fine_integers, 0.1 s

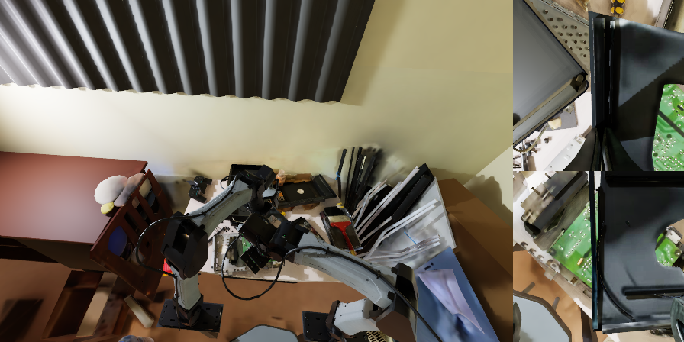R 177 25 176, 33 21 -92, 76 -63 13, 97. L 329 34 150, 18 -15 -97, -62 -78 1, 5. Camera -103 31 853, 68 3 -73, 7 -100 2
17731,2527,17649,-27299,-13283,-6096,9707,32931,3387,14974,28721,-9955,3367,520

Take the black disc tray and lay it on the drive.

17772,2506,17853,-27330,-13298,-6330,9820,32715,3481,15094,28592,-9847,3465,0
